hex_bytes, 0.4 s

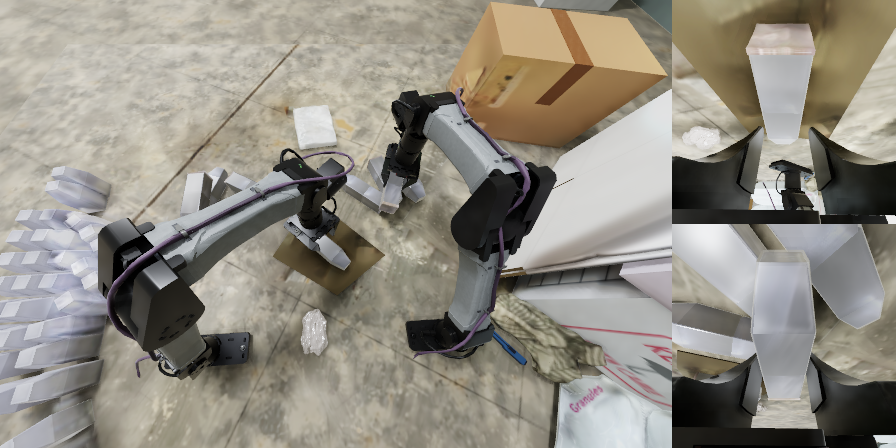R 197 529 347, 4 100 8, 96 -1 -27, 49. L -22 537 165, 1 100 -2, 65 1 76, 56. Camera 613, 3 93 37, 100 -3 0

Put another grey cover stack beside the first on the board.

7FC80C6D77F67E47CF973A3F7137B57DF80492A4D1
